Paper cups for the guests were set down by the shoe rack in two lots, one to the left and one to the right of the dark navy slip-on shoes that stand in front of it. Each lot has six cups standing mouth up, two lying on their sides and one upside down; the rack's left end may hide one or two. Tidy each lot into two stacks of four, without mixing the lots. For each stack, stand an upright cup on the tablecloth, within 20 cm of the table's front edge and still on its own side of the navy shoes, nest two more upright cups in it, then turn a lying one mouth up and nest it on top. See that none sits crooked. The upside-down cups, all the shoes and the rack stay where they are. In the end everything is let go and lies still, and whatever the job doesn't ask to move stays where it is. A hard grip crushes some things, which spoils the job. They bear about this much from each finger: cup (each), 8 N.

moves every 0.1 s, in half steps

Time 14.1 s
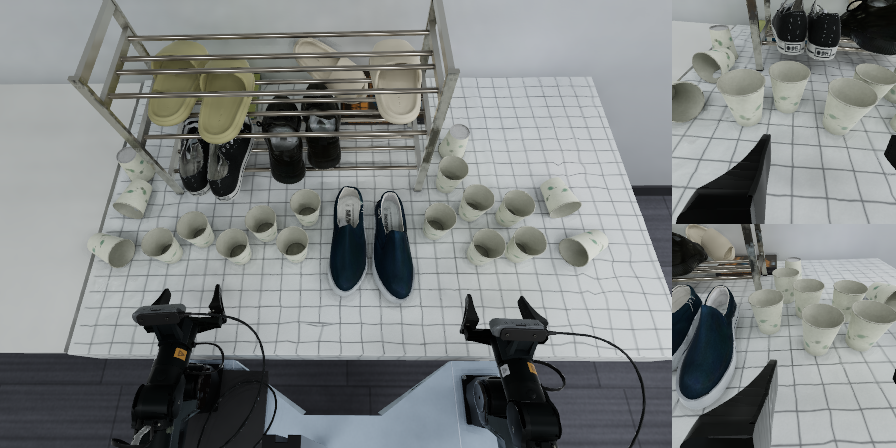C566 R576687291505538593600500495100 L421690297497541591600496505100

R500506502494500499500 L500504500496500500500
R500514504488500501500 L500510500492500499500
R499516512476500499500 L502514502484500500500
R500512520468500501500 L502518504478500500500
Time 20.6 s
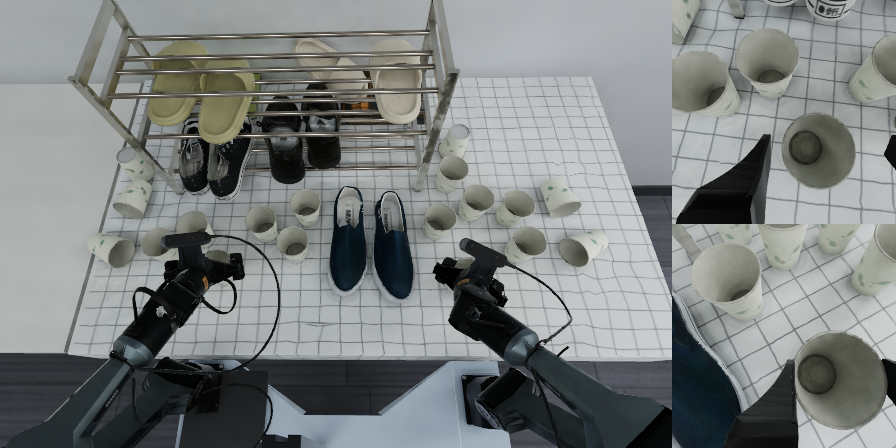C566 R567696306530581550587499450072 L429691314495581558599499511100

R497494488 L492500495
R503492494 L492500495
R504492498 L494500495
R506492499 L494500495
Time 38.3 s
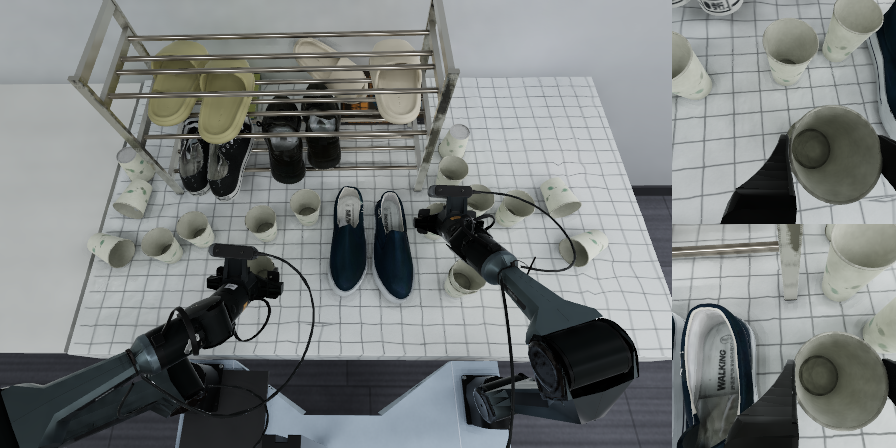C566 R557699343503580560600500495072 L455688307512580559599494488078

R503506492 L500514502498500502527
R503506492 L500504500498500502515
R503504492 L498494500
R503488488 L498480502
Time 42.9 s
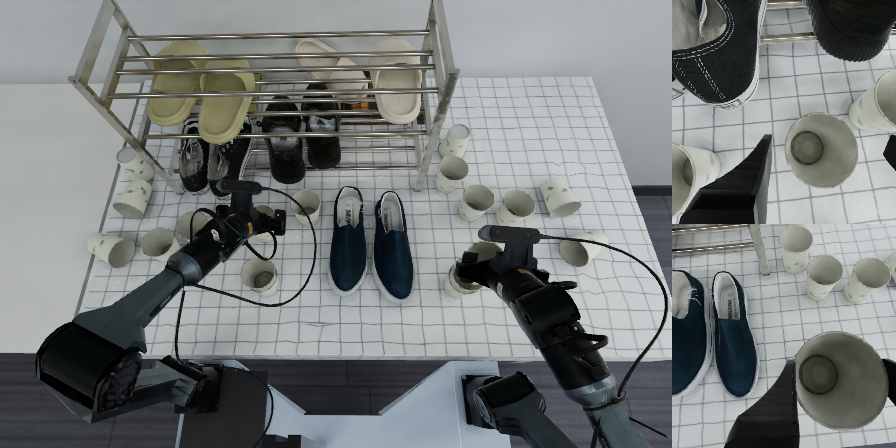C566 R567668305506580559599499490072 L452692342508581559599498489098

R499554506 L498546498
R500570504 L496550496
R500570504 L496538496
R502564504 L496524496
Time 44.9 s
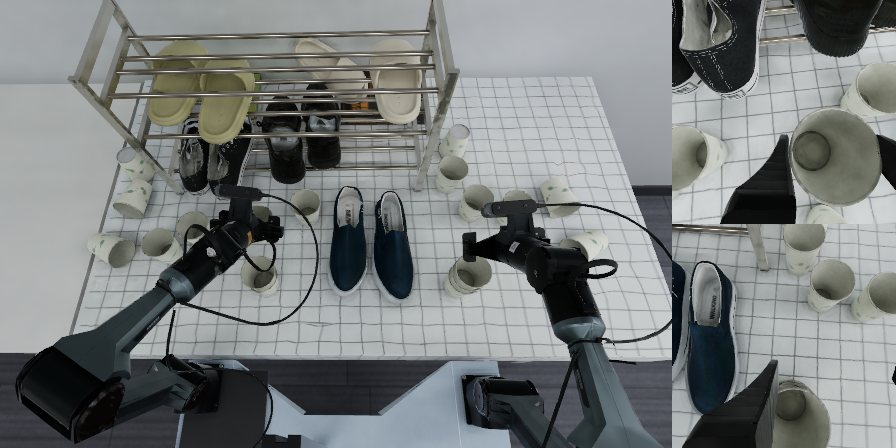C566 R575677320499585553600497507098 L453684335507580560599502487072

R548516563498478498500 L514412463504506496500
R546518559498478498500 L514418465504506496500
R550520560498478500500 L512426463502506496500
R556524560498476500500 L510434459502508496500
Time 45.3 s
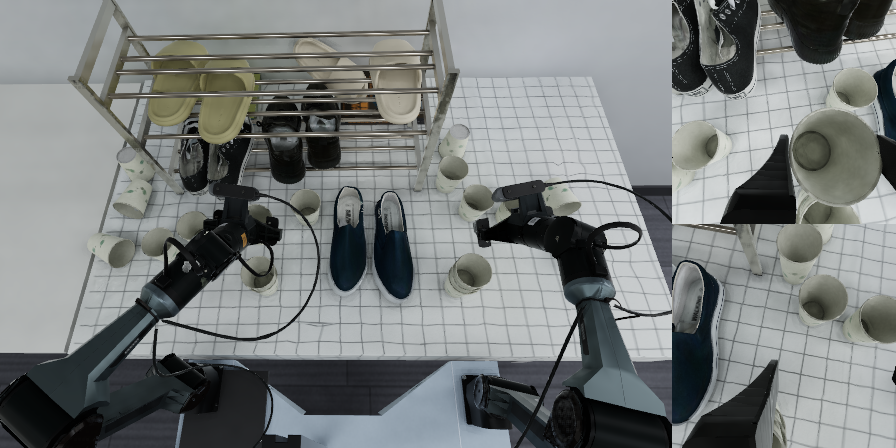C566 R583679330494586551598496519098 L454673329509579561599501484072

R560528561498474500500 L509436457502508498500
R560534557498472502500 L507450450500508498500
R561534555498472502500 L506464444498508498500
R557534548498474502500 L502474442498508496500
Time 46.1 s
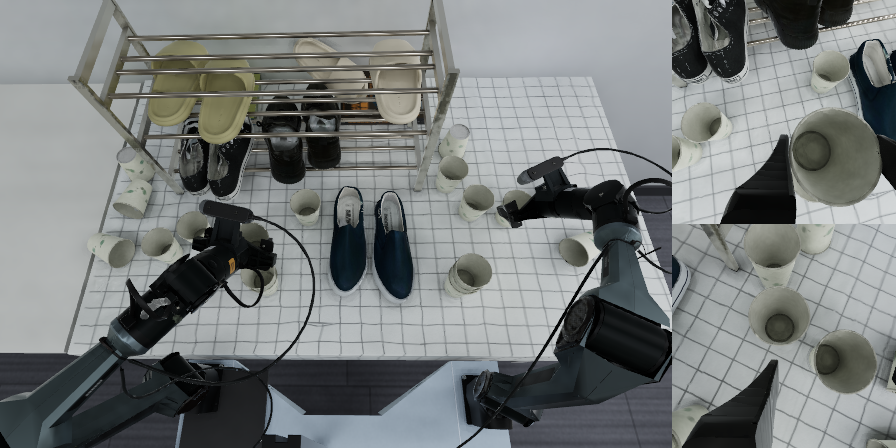C566 R599688346481586548590496543098 L455665315513580559597501477072

R526522517500490504500 L498500464
R521518514500492504500 L499498468
R517516510500494504500 L499498472498504498500
R515514508500494504500 L498496478
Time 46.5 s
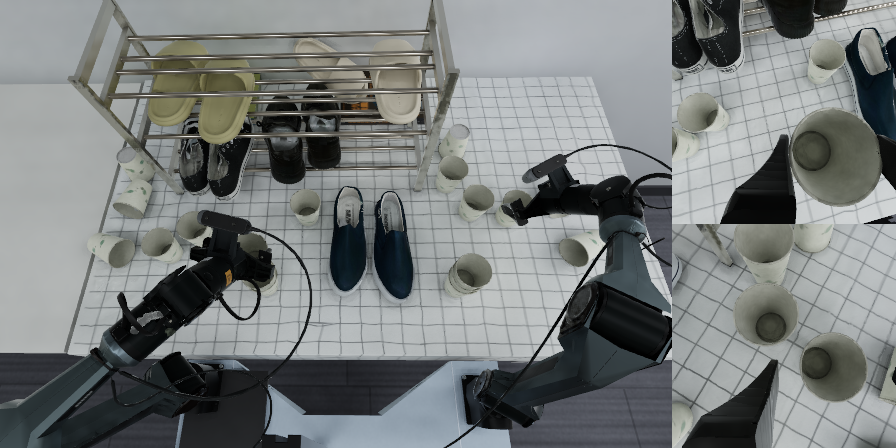C566 R602690348479586547588496548098 L455666311515581557597500474072

R515514508500494504500 L498496480
R515512508500496504500 L498496480498502498500
R513512507500496504500 L496496479
R510510505 L497494486
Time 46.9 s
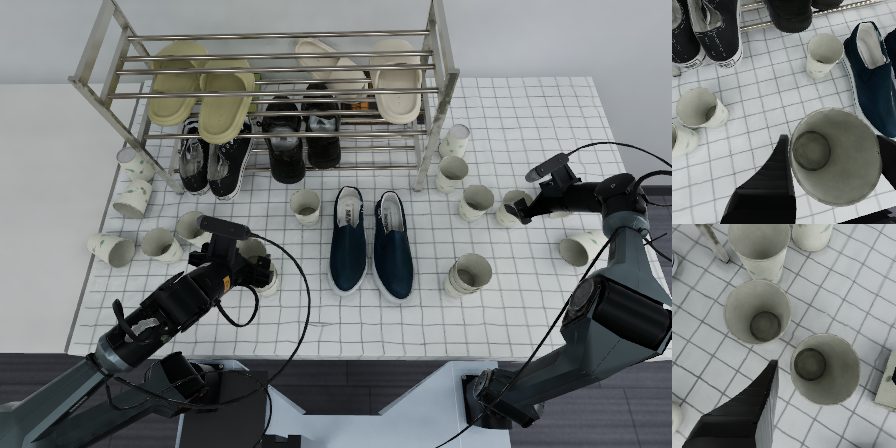C566 R604691350477586546586496550098 L454667308515581556596500474072

R506508501 L499494490
R502506498 L499494494
R502506498 L498494496
R502506498 L498494496
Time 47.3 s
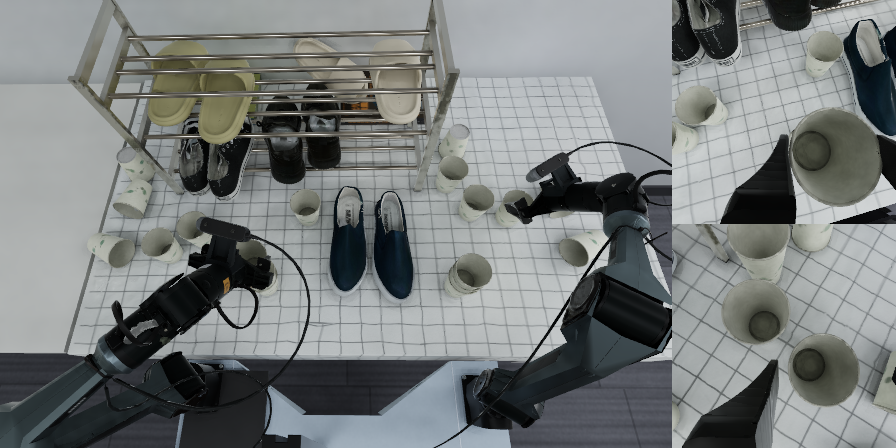C566 R605691350476586546586496551098 L454667308516581556596500473072

R502506498 L498494496
R502506498 L500494496
L500496498
hold
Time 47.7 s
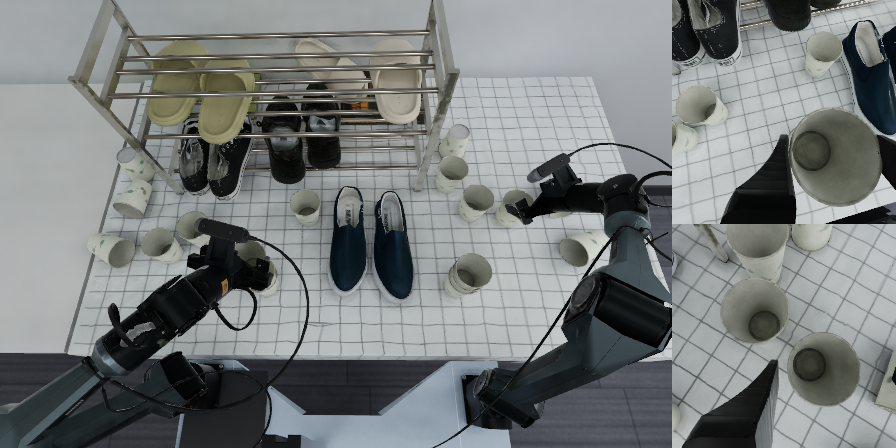C566 R605692350476585546586497550098 L454666307516581556596499473072

hold
hold
R496520500 L502514502500500498500
R494536499498498502500 L502530504500500496500
R496548500 L504552504
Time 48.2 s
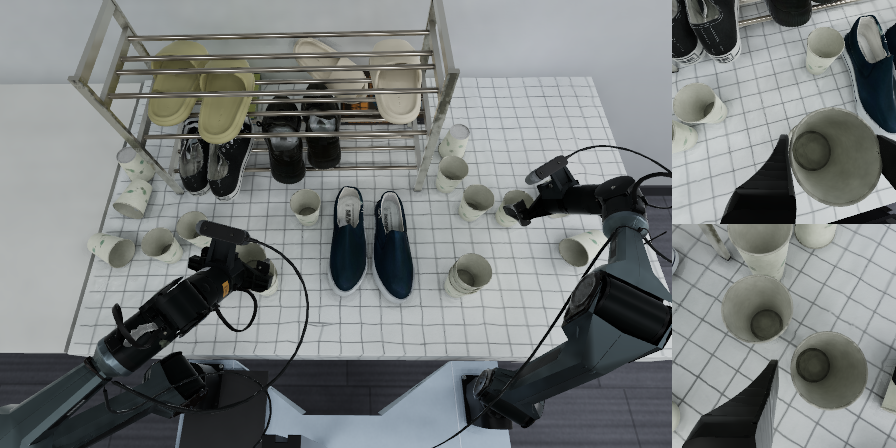C566 R604695350474585545586499552098 L454669307516582556596500473072

R498550500 L505562507
R500538500 L507560507
R500524500 L505552509
R500514500 L505540509
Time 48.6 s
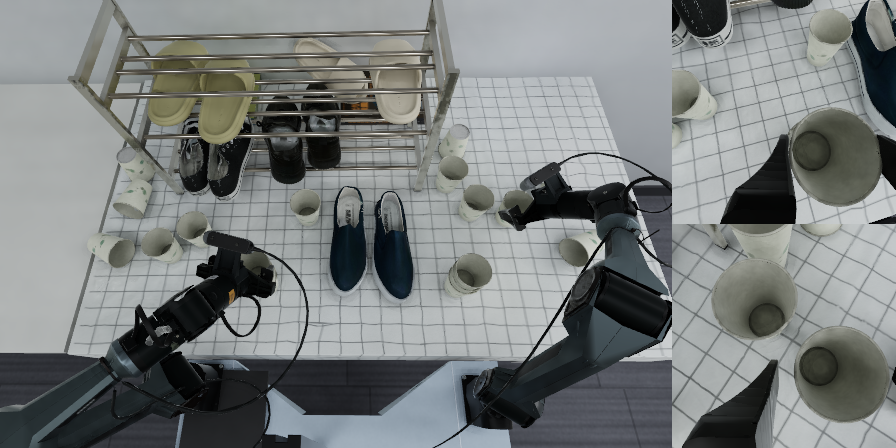C566 R604700350473585545585500552098 L454678307518581556596498473072

R500508500 L505532509
R500506500500502498472 L505522507
R500506500500502498472 L503516506
R500506500500502498485 L503512506500502500527
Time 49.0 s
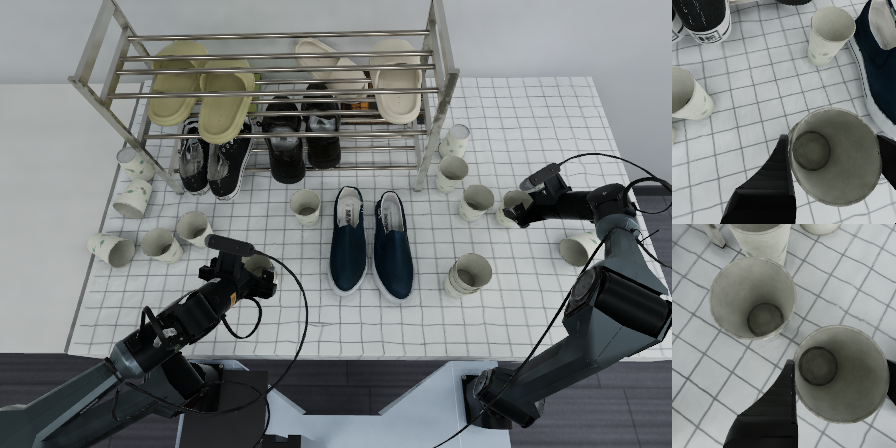C566 R604700350474585545586499552072 L454681307518580557596497474078

L504508504500502500527
R500502500 L504492502500502502515
R500500500 L502478500
R502490496 L489462505
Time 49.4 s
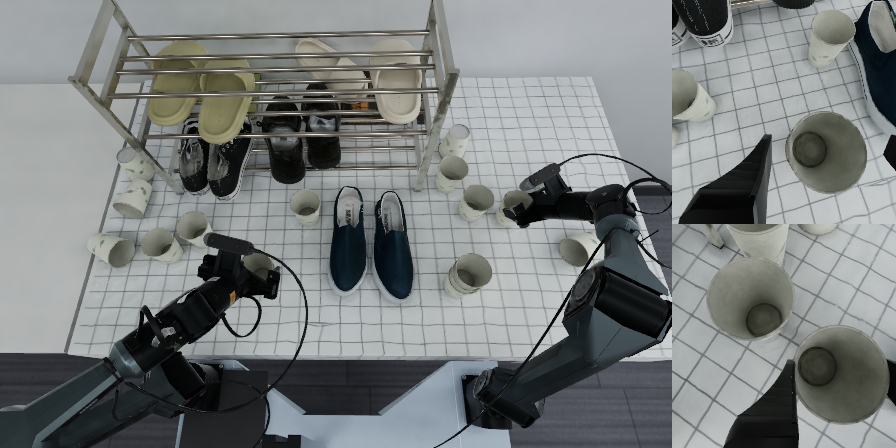C566 R604700350474585545586499551072 L454679307518580557596498473099

R503482494 L479454510
R504474482 L456462519
R501466468 L439472528496502502500
R501468448500502502500 L430486533498504504500
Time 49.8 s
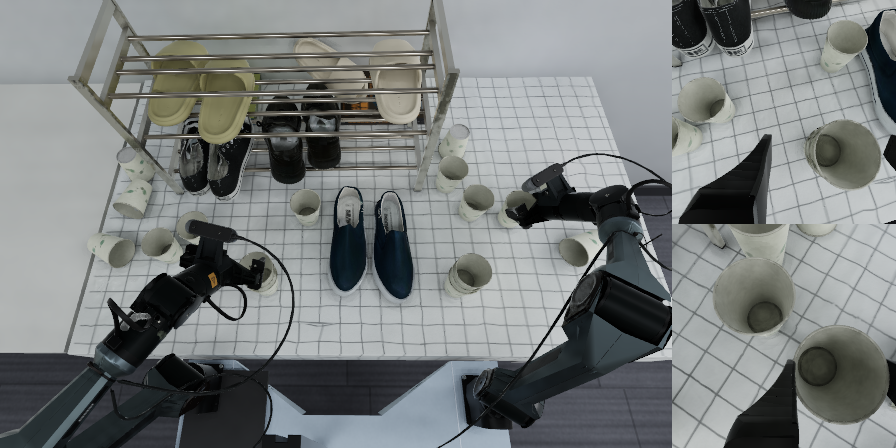C566 R605698347476585546587498550072 L446674311516582555597498475099

R501474430498504502500 L430492535498504504500
R502482446 L455494525
R500486442500502502500 L453498527502506502500
R499488430 L443506530
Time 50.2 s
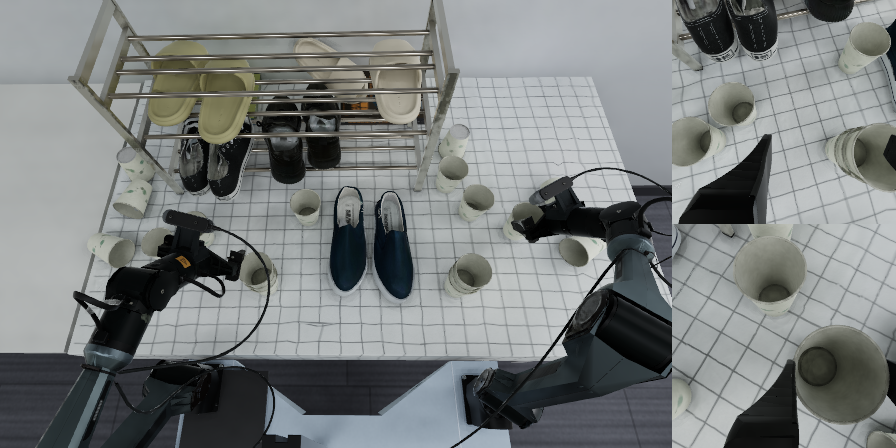C566 R606696337477586546588498547072 L436673314515582555596500474099

R499488438500502502500 L451506529
R497488437 L449512529500504502500
R495488433500504502500 L438518532
R495490437 L439520530498504502500
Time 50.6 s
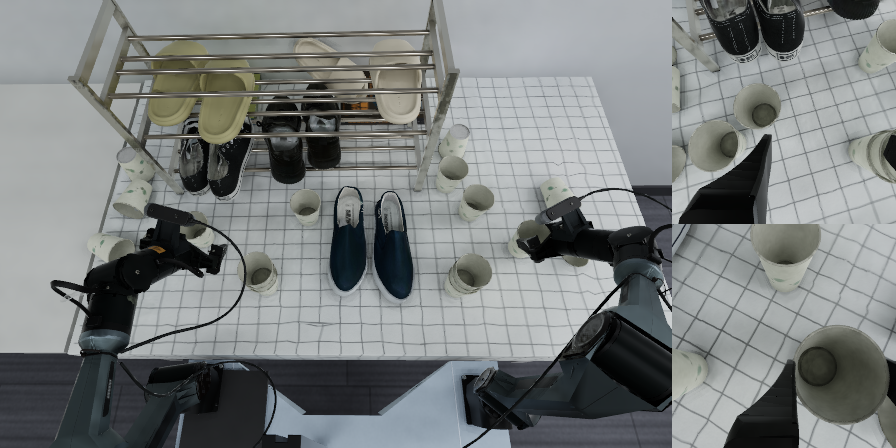C566 R606695326479586546589498545072 L426675318515582555596501473099

R492490439502502504500 L437524528
R493492437502502504500 L433526525500506500500
R493492435 L431528525500506500500
R491494435502502502500 L427532524502506498500
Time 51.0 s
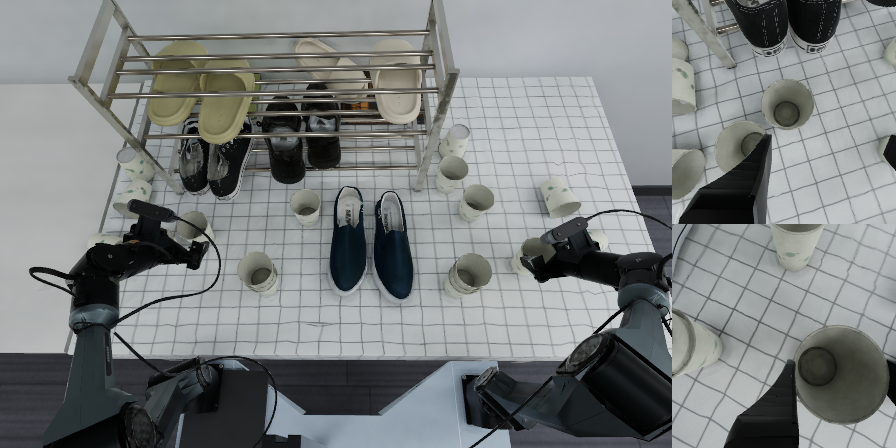C566 R606695316480586547591499542072 L415680322516583553596501471099

R491494437502504502500 L425532524502506496500
R490494441 L427532522502508496500
R490494457 L448524517502506498500
R492494465502500502500 L459522512502506498500
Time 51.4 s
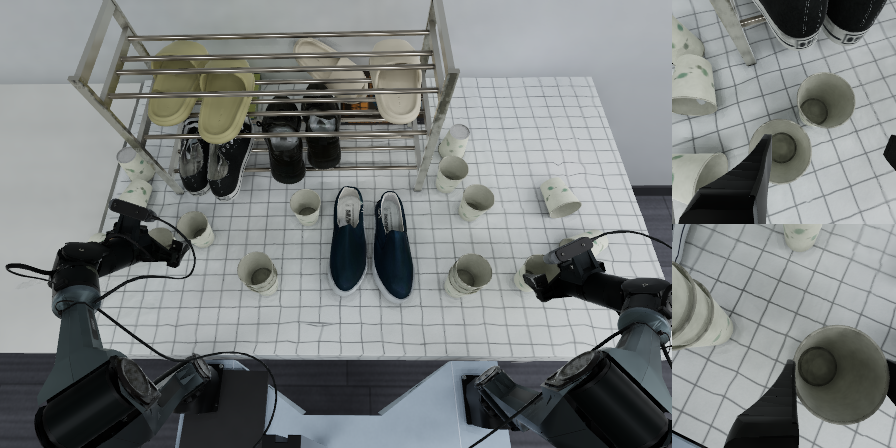C566 R606696307481586548592498540072 L403685325517582554595501468099

R491496469 L463520510
R491496469500500502500 L463520510502504496500
R491496473 L469518509503502494500
R490496479500500504500 L475514507503502494500
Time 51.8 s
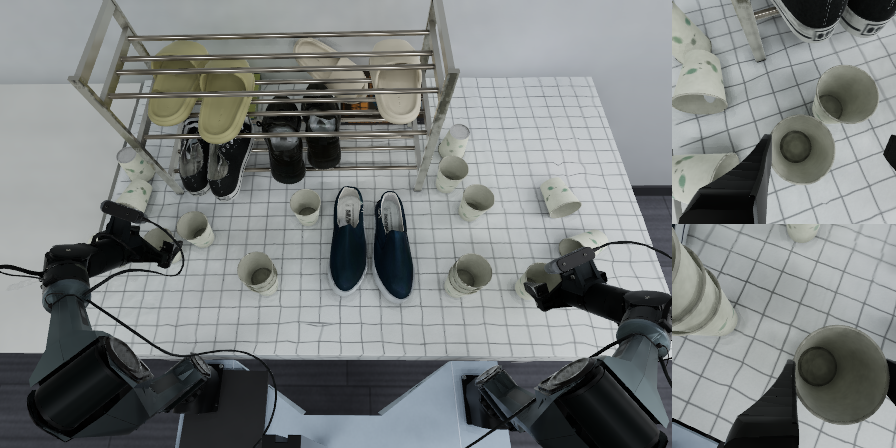C566 R605696302482586548593498538072 L398688326519582554594501467099

R492496481 L481512508
R492496481 L483510506
R492496483 L483510506
R492496483 L483512506500502496500
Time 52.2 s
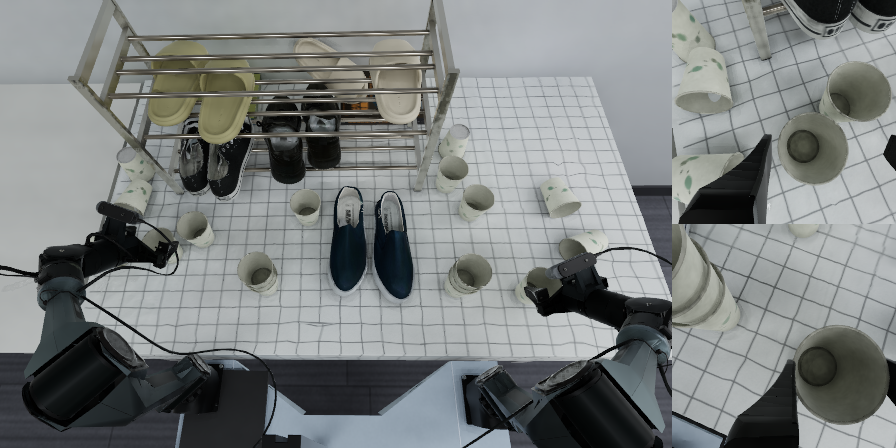C566 R605696300482586548593499537072 L395689326519581555594500466099

R492496483500498502500 L483510506
R491496487 L489508505
R491494491 L494506503
R492494495 L498504504
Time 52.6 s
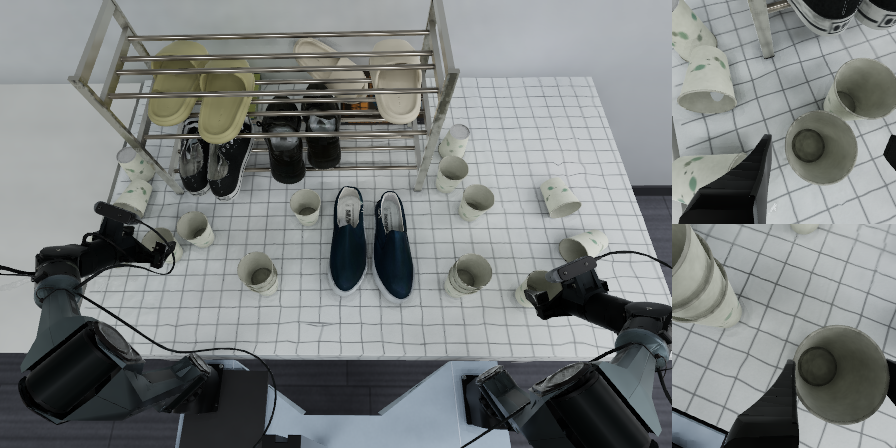C566 R605696299483586548593498536072 L394690327520581554594500465099

R492494495 L500504504
R492494495 L500502504
R492494495 L500502504
R494496497
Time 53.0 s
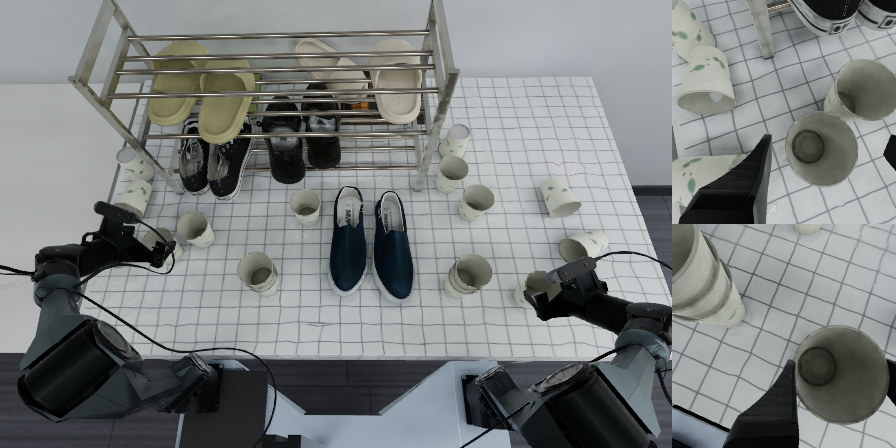C566 R604696298481586548593499537072 L393691327521581555594499465099

hold
hold
hold
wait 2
R502510502 L498518500
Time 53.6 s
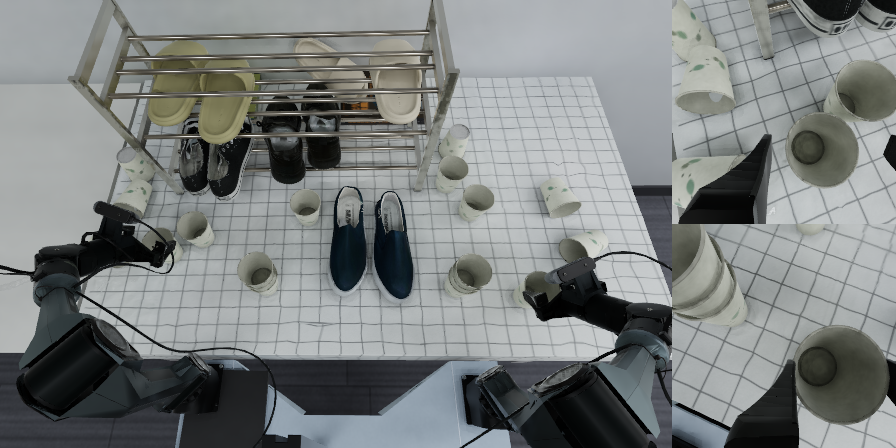C566 R604696298481586548593500538072 L393691327521581555594499465099

R504520502 L496534500
R502526500 L496546500
R502530502 L496550498
R502524502 L494538497
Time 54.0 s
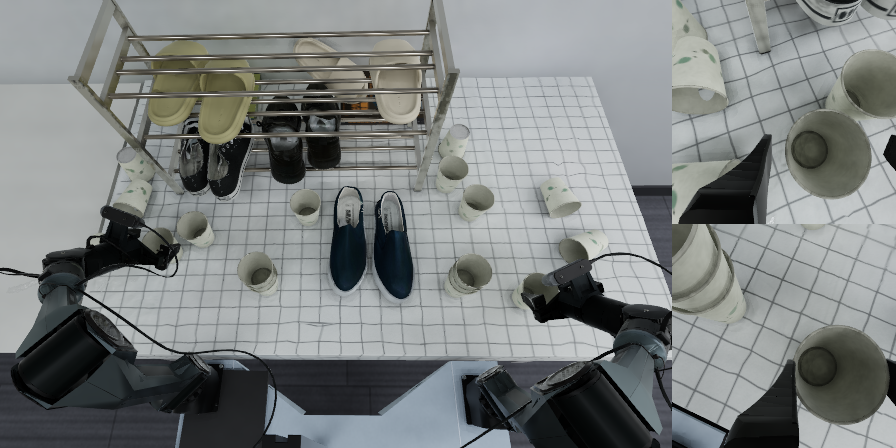C566 R604698298481586548592499539072 L394697328523580555593498464099

R502518502 L496526498
R502512502500504502527 L498514498
R502508502500504502527 L498510496
R502492500500504502515 L498508496500498502472
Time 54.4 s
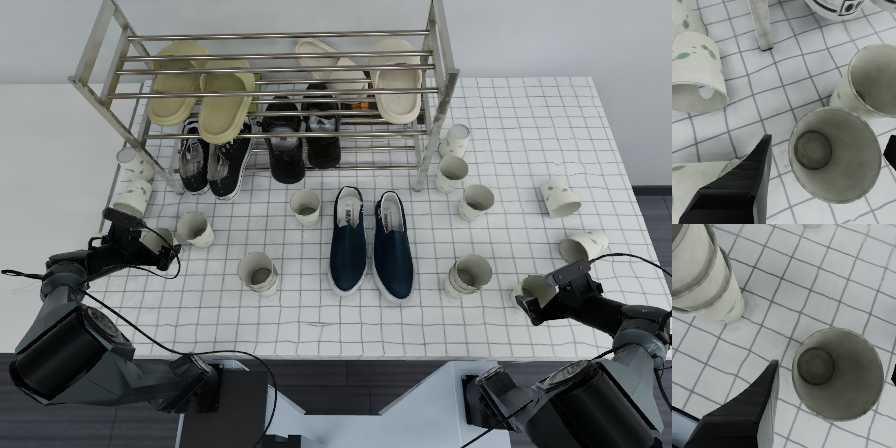C566 R604699298481586548592498539098 L393698328522580555593498464092

R502476498 L498508496500498502472
R497460514502504502500 L498508496498498500484
R491448531502506500500 L498504496
R484456555502508500500 L498504496
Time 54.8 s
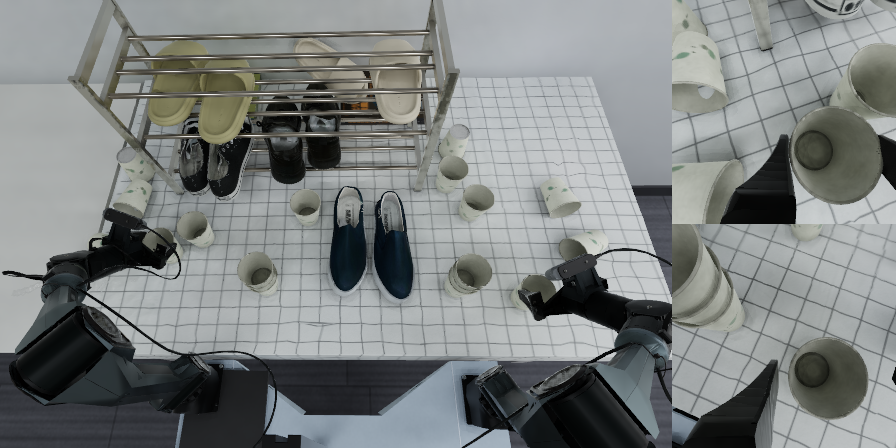C566 R604694301482585549593499536099 L393698328522580556593499465072

R478466572502510502500 L498502496
R480476578504512500500 L498502496
R483484585504514498500 L498494496
R483490589504514498500 L499488494
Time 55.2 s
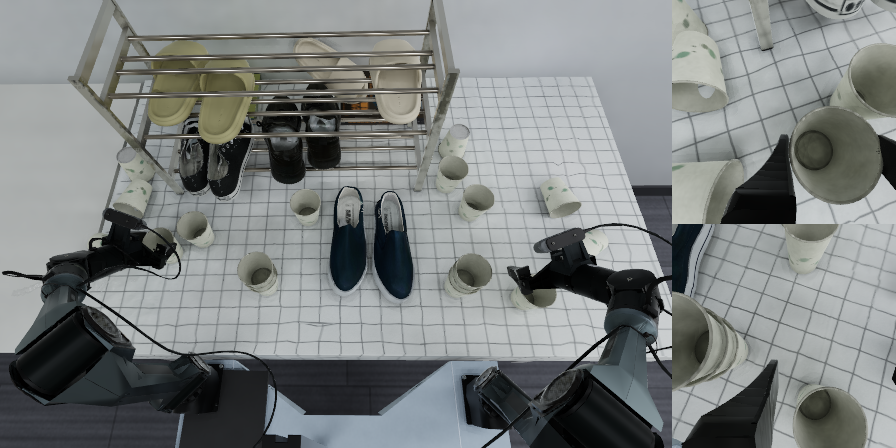C566 R599690312483585550594500533099 L393698328522580555594498465072

R482490593504514500500 L497482492
R489492567504512500500 L499482494
R487494567504512498500 L506478485
R478496574504512498500 L514474477
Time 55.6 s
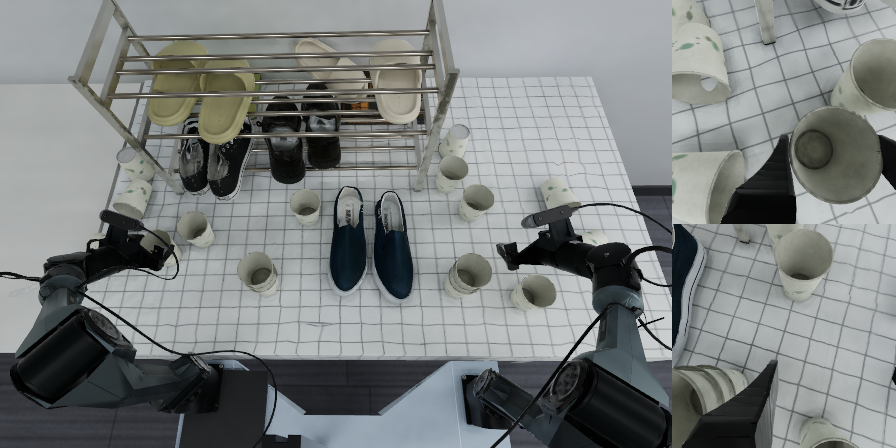C566 R595690323485584552596500527099 L392697326521581555594498467072

R473496586504514498500 L519472470
R483496567504510498500 L519480474
R481498566506510499500 L526482467
R474498574506510499500 L533482455
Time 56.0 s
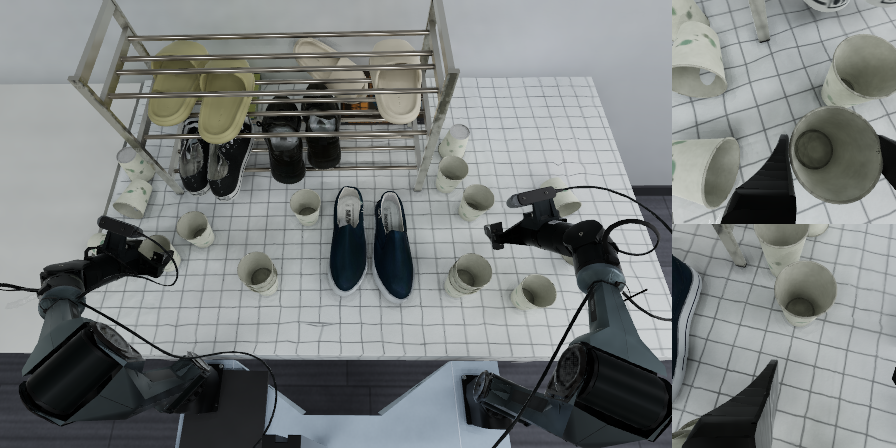C566 R591690334487584553597500523099 L394695321521581555594499467072

R469498581508512499500 L539482450502502500500
R477496566506512499500 L532486461
R482498556506510499500 L530490465
R484498553506508499500 L527494469
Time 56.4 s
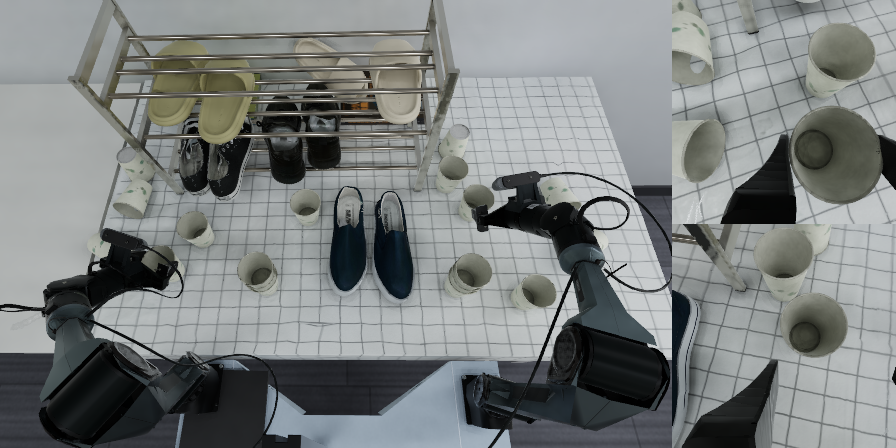C566 R586691343490583555598500518099 L399694314520581556595499469072

R485500551508508499500 L527496469
R485498545508506499500 L525496472
R488496539506506499500 L522494478
R490494533506504499500 L520494482
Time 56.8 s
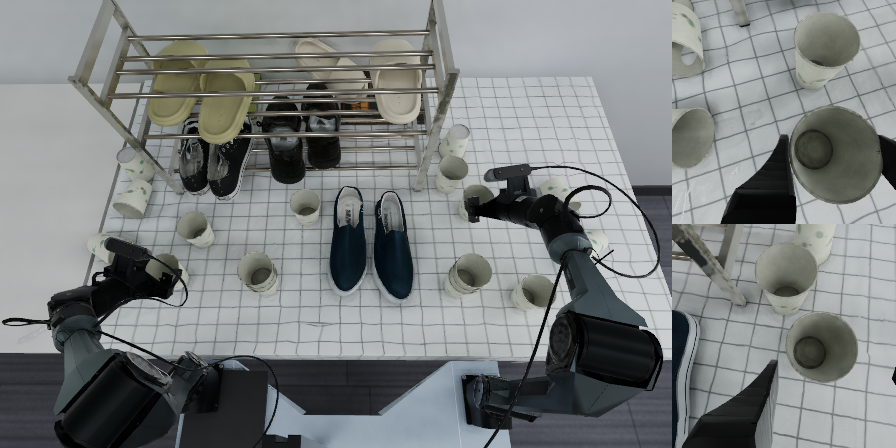C566 R584692348491582556599500515099 L401694310520581556595499469072

R493494531506504497500 L518494486
R493494529506504497500 L518494486
R493494529506504499500 L518494486
R493494529506502499500 L518494486
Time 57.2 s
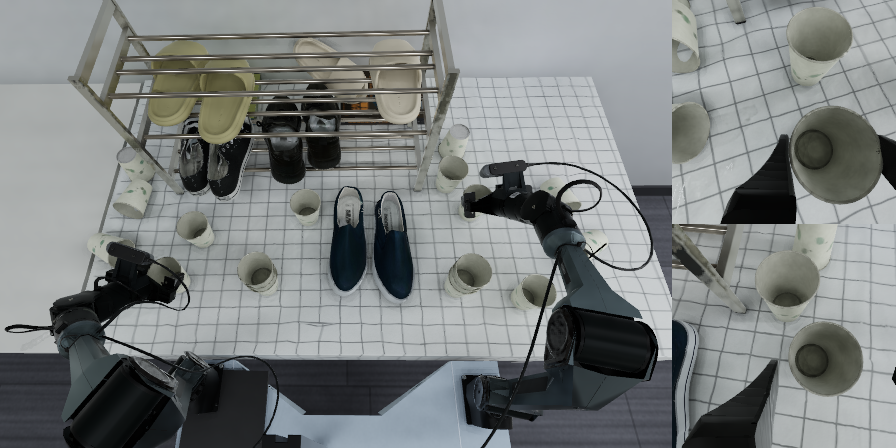C566 R582693351492582557599500513099 L403695308520581556595499469072

R495494524506502499500 L515494490
R496492520506502499500 L511494493
R498492516506502499500 L510494497
R499492514 L508494497
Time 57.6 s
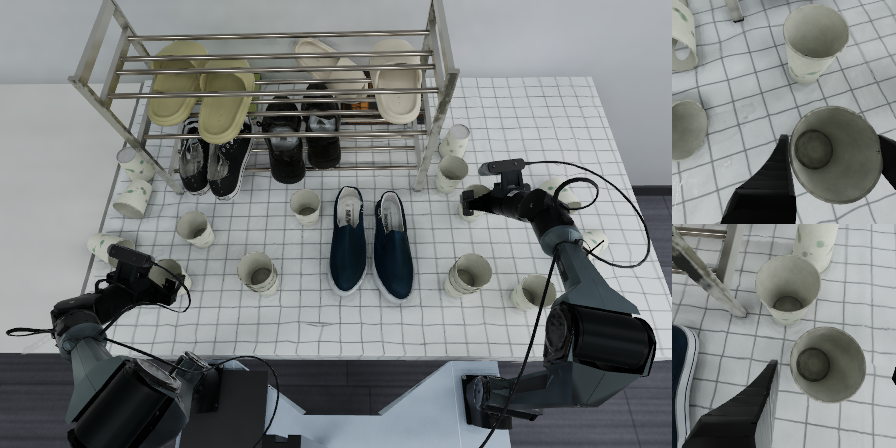C566 R582693352493582557599500512099 L403695307520581556595499468072

R499492514 L510494497
R499492512 L510492497
R499492510 L508494499
R499494508 L504496498
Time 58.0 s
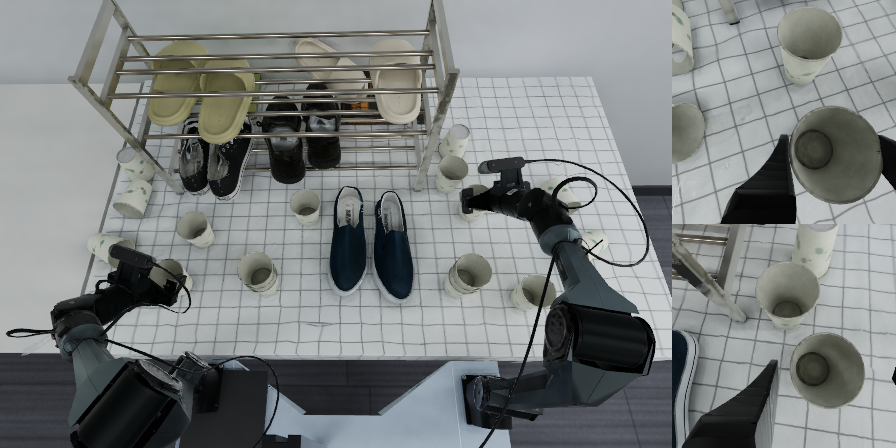C566 R582692353493581559599499512099 L404694307521580556594499467072

R500498504
hold
hold
hold
R500518500 L498508502
